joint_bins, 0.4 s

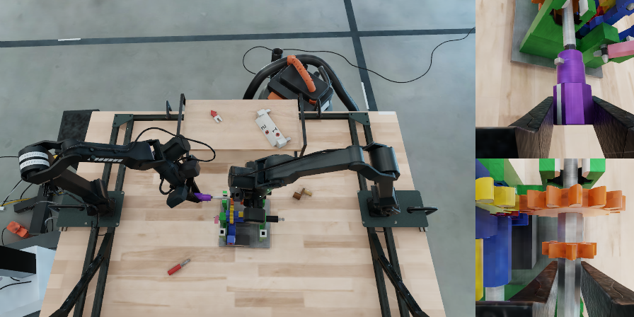R joints 0 113 89 -50 2 2, 9 -23 103, 3 29 -96, 100 -4 1, 16. L joints 23 82 37 -15 39 4, 16 142 99, -43 -59 -68, -86 5 51, 27. Camera -295 -10 1042, 43 2 -90, 0 -100 -2

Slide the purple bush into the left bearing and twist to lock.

128 128 128 128 128 128 1 132 152 142 131 149 121 49
